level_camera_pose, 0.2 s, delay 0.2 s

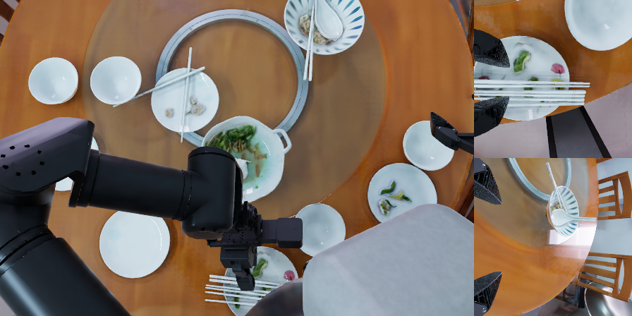R 431 787 272, -32 58 75, 92 0 39, 92. L 34 923 -75, 23 86 -45, -10 -44 -89, 42. Camera 1002, 0 98 20, 100 0 0
R608697318468558575592500539092 L508731231523586455490456411042

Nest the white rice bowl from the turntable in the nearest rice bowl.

L509726234522587455490456411044
